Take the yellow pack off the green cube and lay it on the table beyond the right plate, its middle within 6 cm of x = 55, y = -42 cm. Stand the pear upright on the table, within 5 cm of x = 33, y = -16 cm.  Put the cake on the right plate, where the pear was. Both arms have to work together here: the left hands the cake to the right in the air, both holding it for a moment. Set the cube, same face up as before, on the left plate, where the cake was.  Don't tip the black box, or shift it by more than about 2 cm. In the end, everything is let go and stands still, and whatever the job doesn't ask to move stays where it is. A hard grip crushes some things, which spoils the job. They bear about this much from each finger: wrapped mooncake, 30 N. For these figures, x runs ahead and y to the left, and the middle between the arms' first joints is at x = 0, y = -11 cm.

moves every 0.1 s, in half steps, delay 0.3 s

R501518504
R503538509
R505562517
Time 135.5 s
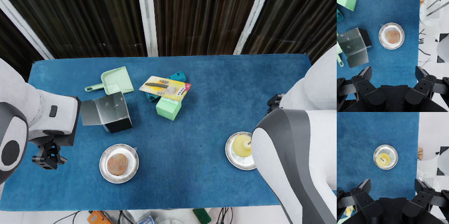C567 R555638291501600500501500400085e556554173 L433639289500600499497499400085e431554171

R508570520
R508560517
R507558516
R506562519501498501500
R508572520
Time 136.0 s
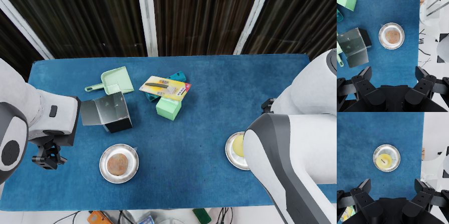C567 R556650293501600499501499400085e556551179 L433639289500600499497499400085e431554171

R508548514
R505542514
R507550516
R508572517
R505552514
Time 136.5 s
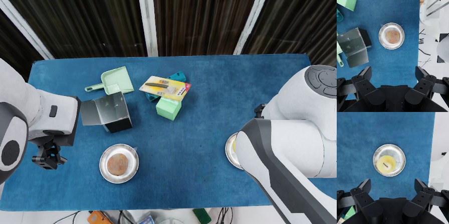C567 R557664297500600500502500400085e556548192 L433639289500600499497499400085e431554171

R504530513
R504526510
R505538511500498500500
R507536510
R505520509
